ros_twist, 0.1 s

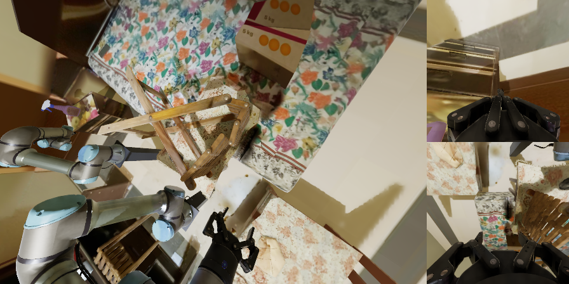R 372 -584 1004, 47 2 -88, 2 100 3, 87. L -246 1117 469, 18 53 -83, -95 32 0, 0. Camera 555 -513 1458, -6 28 -96, 54 -80 -27

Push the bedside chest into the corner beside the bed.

right_twist: {linear: {x: 0.000, y: 0.000, z: 0.000}, angular: {x: 0.00, y: 0.00, z: 0.00}}
right_gripper: {position: 0.087}
left_twist: {linear: {x: -0.005, y: 0.031, z: 0.021}, angular: {x: 0.03, y: 0.01, z: -0.03}}
left_gripper: {position: 0.000}
